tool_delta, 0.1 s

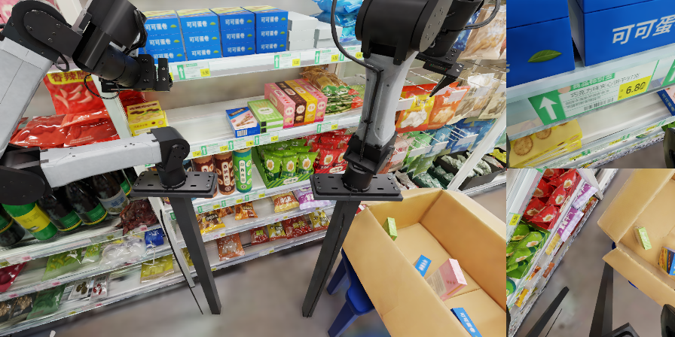R 401 227 588, 4 96 27, 77 15 -62, 98. L -252 196 547, 1 54 84, 100 -1 -1, 98. Camera 419, -1 65 76, 100 2 0

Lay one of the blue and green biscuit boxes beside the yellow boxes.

R492552554500493533500
